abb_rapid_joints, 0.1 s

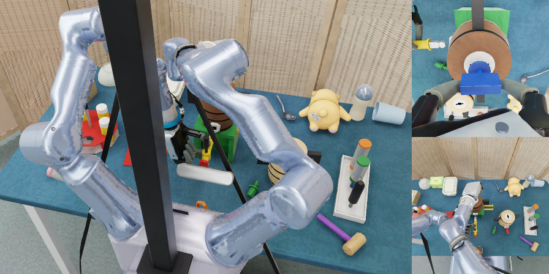R joints 152 -81 -31 -67 108 46 -90, 487 20 327, 3 -16 -99, 100 2 3, 45, tips 3 67 133, 5 133 140, -7 87 84, -25 86 81, -44 91 80. L joints -104 -65 14 -87 10 -32 -106, 342 15 168, 18 -95 -26, -6 25 -97, 17, tips 0 73 134, 1 115 142, 11 83 87, 29 84 82, 48 90 80. Camera -438 -171 1050, 67 17 -72, 24 -97 0
T_ROB_R: MoveAbsJ [152.5,-80.6,-30.8,-67.1,108.1,46.4,-89.5], vmax, fine, tool0;
T_ROB_R: g_MoveTo 45.3;
T_ROB_R: Set_thumb [3.3,66.7,132.6];
T_ROB_R: Set_index [5.1,133.3,140.1];
T_ROB_R: Set_middle [-6.9,86.8,83.7];
T_ROB_R: Set_ring [-25.1,86.3,80.8];
T_ROB_R: Set_little [-44.3,91.0,80.1];
T_ROB_L: MoveAbsJ [-104.4,-65.3,13.5,-87.0,9.7,-32.1,-106.1], vmax, fine, tool0;
T_ROB_L: g_MoveTo 17.4;
T_ROB_L: Set_thumb [-0.5,72.6,134.4];
T_ROB_L: Set_index [1.2,115.5,141.8];
T_ROB_L: Set_middle [11.1,82.6,86.9];
T_ROB_L: Set_ring [29.0,83.6,82.3];
T_ROB_L: Set_little [47.8,89.5,80.0];

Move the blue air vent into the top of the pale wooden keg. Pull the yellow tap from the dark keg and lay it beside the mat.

T_ROB_R: MoveAbsJ [152.3,-79.2,-30.0,-66.4,108.7,47.0,-91.2], vmax, fine, tool0;
T_ROB_R: g_MoveTo 35.2;
T_ROB_R: Set_thumb [3.3,66.6,132.7];
T_ROB_L: MoveAbsJ [-104.6,-65.2,14.0,-87.3,9.8,-31.6,-106.3], vmax, fine, tool0;
T_ROB_L: g_MoveTo 10.8;
T_ROB_L: Set_thumb [-0.5,72.3,134.5];
T_ROB_L: Set_index [1.2,116.1,142.1];
